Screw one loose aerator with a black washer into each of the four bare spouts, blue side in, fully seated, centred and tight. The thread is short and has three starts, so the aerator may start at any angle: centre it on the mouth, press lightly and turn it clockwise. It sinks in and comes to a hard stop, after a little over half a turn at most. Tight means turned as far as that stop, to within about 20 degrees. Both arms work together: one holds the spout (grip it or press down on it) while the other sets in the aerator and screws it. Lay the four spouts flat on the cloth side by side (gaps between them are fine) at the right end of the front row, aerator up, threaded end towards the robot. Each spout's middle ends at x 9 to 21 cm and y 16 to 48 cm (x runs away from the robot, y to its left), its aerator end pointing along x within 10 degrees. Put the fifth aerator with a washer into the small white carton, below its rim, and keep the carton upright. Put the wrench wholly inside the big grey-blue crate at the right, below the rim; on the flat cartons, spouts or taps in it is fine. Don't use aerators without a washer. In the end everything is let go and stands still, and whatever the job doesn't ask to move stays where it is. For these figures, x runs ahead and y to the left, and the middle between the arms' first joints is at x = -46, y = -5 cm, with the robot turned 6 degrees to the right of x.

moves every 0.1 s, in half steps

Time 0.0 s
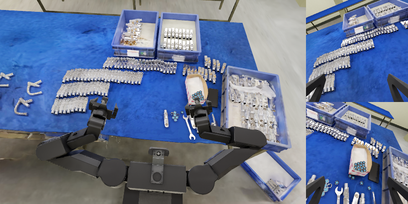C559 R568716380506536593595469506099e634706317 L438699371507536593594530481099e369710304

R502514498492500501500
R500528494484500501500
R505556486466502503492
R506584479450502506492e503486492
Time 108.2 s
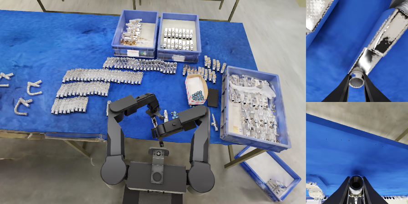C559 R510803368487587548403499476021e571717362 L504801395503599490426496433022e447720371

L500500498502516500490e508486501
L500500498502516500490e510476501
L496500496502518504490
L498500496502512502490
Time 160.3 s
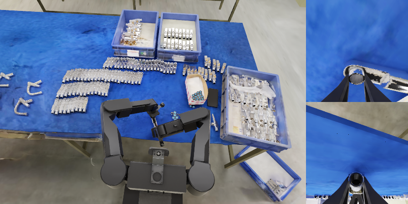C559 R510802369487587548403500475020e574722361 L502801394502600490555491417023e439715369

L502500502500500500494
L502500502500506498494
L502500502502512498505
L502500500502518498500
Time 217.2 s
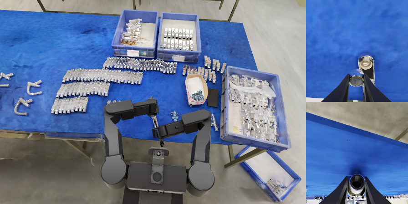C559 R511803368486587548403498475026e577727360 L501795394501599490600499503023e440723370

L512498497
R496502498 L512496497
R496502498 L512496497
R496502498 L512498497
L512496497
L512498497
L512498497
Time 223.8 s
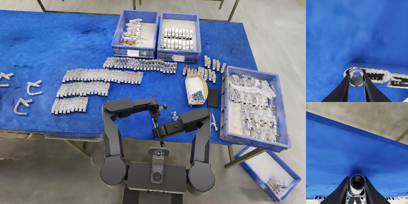C559 R511803368487587547403500474025e575723361 L505801394502599490530490405023e440717370

L496502500502552498500
L502502500502552496500
L502502500502552496500
L504502500502552496500
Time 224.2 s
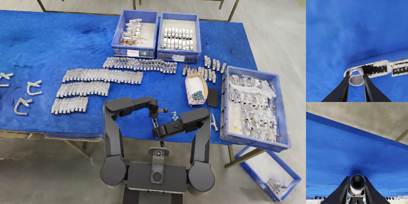C559 R511803368487587547403499474024e575723361 L504801394501600491492491401023e443716370

L504502498502552494500
L504502498500552494500
L504502498500552496500
L506500500500542496500
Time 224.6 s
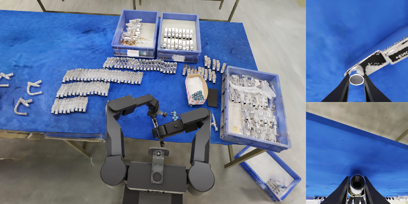C559 R511803368487587547403499474024e575723361 L504801395501600492458493409023e446716371

L508500499500532496500
L506500498498518496500
L506500496
L506500496
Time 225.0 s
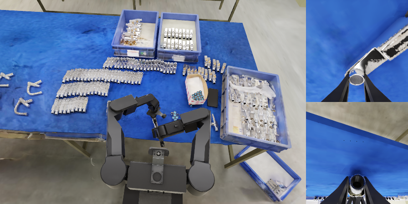C559 R511803368487587547403499474024e575723361 L504801395500600492445493417023e448716371

L506500496
L506502494
L506500494
L506500494
L506502496
L506500496
L506500496
L506500494
L506500494
L506500494
L506502496
L504502496498500498490
L504500496
L506500496
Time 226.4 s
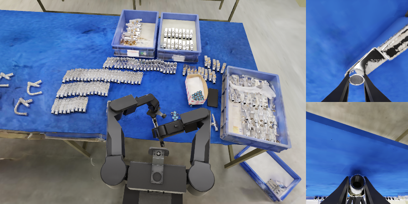C559 R511803368487587548403499474024e575723361 L504801395500600492445493417022e448717371

L504500496
L504502496
L504500496498508498490
L502500498498514496490
L504500498500520496490
L504500498500522498490
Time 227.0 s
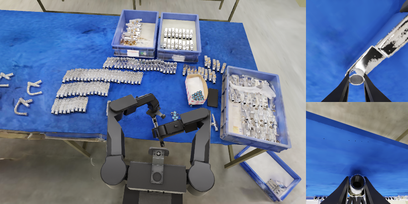C559 R511803368487587548403500475024e575723361 L504801395502600491437494423023e447718371

L504500498500520498490
L506498498500518498490
L504500496498510498490
L504498496e506492500
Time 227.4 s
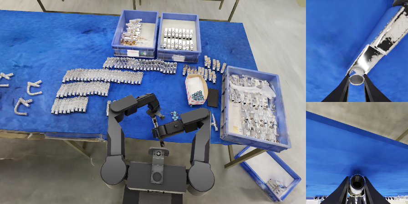C559 R511803368487587548403500475024e575723361 L504801395502600491430495429022e448720371

L504498496e506488500
L502498496
L502498496
L502498496
L502498496
L502498496
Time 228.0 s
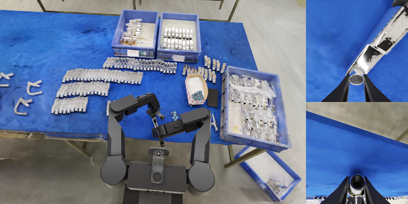C559 R511803368487587548403500475024e575723361 L504801395502600491430495429022e448719371

L502498496
hold
L504498498
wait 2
R500500500500500500486 L498496500
L494494502
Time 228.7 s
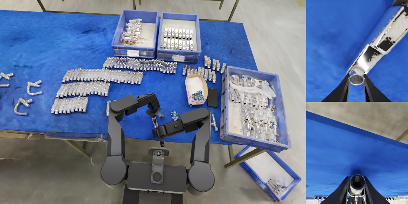C559 R511803368487587548403500475024e575723361 L504801395502600491430495429022e448719371

L496494502
Re494492502 L496494502
R500500500500500500521e494492502 L496494502
R500500500502500500521 L498494502
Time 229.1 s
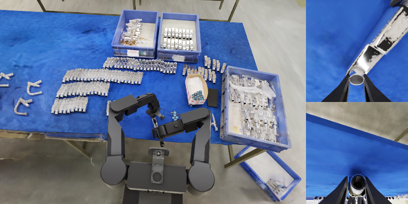C559 R510803368486587548403499475034e575722361 L504801395501600490429494430022e448719371

R500500500502500500517 L498494504
L496496506
R500502496 L496496506
L497496508
R502502496 L497496508
R501494488 L498498506
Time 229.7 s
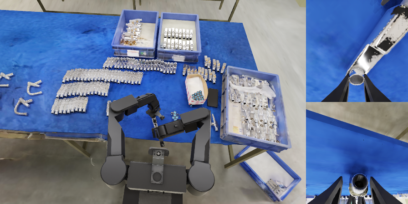C559 R511802369487586549403499475043e575722361 L504801394501599490429494430022e448719371

R503486482 L502502504
R511462467e512470497 L502500504e510480501
R524444448e522456496 Le510476501
R500500500500500500500 L500500500500500500490
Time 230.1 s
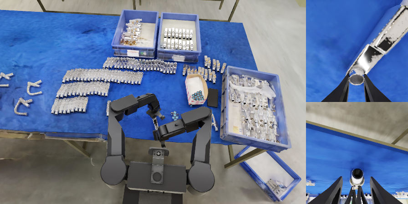C559 R512797362486587548403498475043e576719361 L505801394503599489429494430022e449717371

R500500500500500500500 L500500500500500500490
R509504493 L508496501
R498496480 L500496506
L498498506
